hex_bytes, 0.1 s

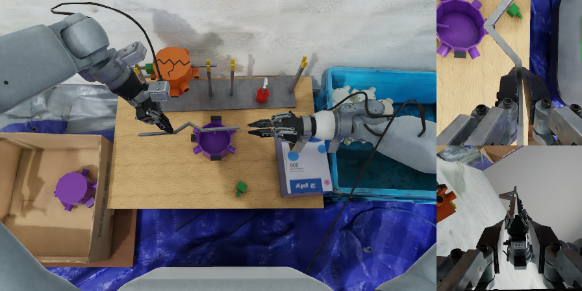R 77 759 270, -100 4 -3, 1 -46 -89, 26. L -138 757 267, 47 81 -35, 3 -41 -91, 7. Camera 1184, -2 96 28, 100 2 0

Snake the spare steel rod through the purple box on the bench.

7F58008087EE7FE7E5BE5800800800800800800FFF
